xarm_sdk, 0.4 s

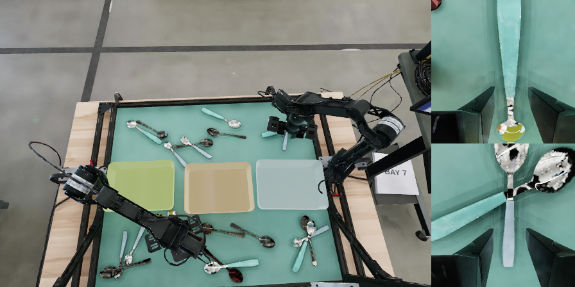R 177 -311 32, -1 -1 -100, -28 -96 2, 32. L -186 142 29, 3 3 -100, -32 95 2, 33. Camera -254 4 988, 40 -2 -92, -5 -100 0
right.set_servo_cartesian([176.9, -311.4, 31.9, 179.1, 0.5, -16.0])
right.set_gripper_position(342)
left.set_servo_cartesian([-186.4, 142.4, 29.3, 178.7, 2.0, -161.3])
left.set_gripper_position(354)

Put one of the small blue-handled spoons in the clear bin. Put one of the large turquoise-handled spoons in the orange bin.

right.set_servo_cartesian([177.1, -311.4, 28.0, 179.0, 0.4, -16.1])
right.set_gripper_position(340)
left.set_servo_cartesian([-186.5, 142.3, 25.9, 178.7, 2.0, -161.3])
left.set_gripper_position(344)
